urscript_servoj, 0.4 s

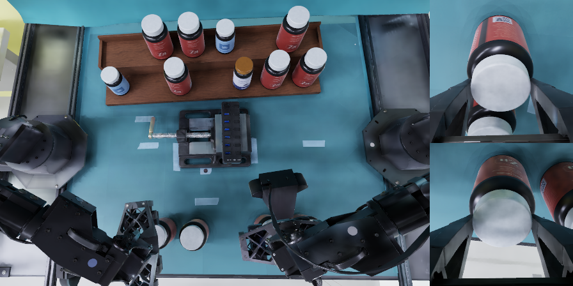R joints 29 16 2 0 73 110, -202 -101 126, 0 -2 -100, 15 -99 1, 47. L joints -33 7 13 0 69 140, -208 151 121, 1 1 -100, 99 10 1, 47. Camera -133 4 676, 22 3 -97, -1 -100 -3
servoj([0.5086, 0.2721, 0.0409, -0.0024, 1.2752, 1.9272]) # right
rq_move(85) # right
servoj([-0.5801, 0.1289, 0.2326, 0.0028, 1.1975, 2.4482]) # left
rq_move(84) # left

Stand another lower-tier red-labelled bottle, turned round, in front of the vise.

servoj([0.5096, 0.2768, 0.0697, -0.0063, 1.2356, 1.9460]) # right
rq_move(128) # right
servoj([-0.5778, 0.1351, 0.2611, 0.0035, 1.1637, 2.4646]) # left
rq_move(127) # left
